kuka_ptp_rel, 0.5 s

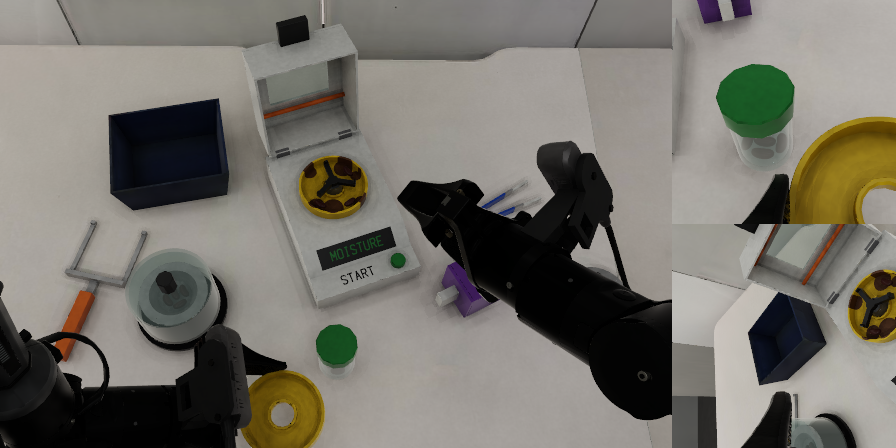R joints 41 71 -28 27 -14 41, 276 -76 234, 69 54 -47, -12 -56 -82, 72. L joints -31 109 -6 42 -61 9, 140 66 79, 18 -79 -58, -97 -22 0, 86. Camera 3 7 713, 49 1 -87, 1 -100 0

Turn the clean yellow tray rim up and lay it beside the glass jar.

R: PTP_REL {A1 -6.13, A2 8.60, A3 -9.98, A4 -9.38, A5 12.50, A6 -11.90}
R: GRIP(54.7)
L: PTP_REL {A1 9.97, A2 14.96, A3 -6.88, A4 8.26, A5 -1.72, A6 9.03}
L: GRIP(79.6)
